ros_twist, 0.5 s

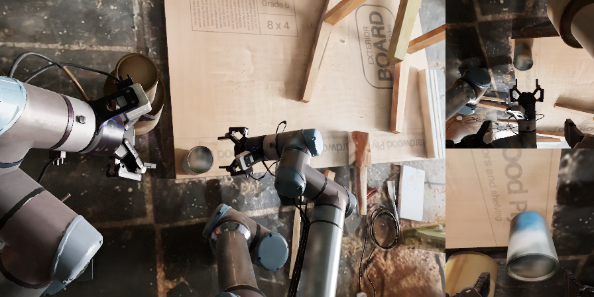R 307 -167 159, 0 64 -77, -100 0 0, 87. L 285 64 502, 0 -65 -76, 100 0 0, 88. Camera 185 97 1118, 14 -27 -95, -3 -96 27

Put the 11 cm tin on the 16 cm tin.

right_twist: {linear: {x: 0.000, y: 0.001, z: 0.002}, angular: {x: 0.00, y: 0.00, z: 0.00}}
right_gripper: {position: 0.088}
left_twist: {linear: {x: 0.000, y: 0.000, z: -0.001}, angular: {x: 0.00, y: 0.00, z: 0.00}}
left_gripper: {position: 0.088}
